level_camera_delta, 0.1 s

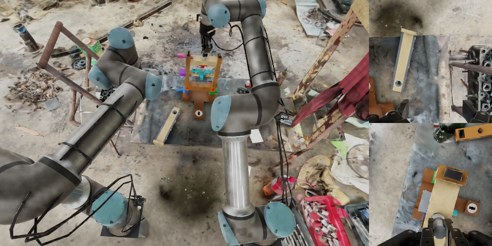R 119 700 877, 0 100 -1, 19 -1 -98, 19. L -187 710 636, 1 98 20, -99 -1 10, 81. Camera 1015, 2 84 54, 100 -2 0

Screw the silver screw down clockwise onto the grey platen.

R500501499500564500481 L500500500
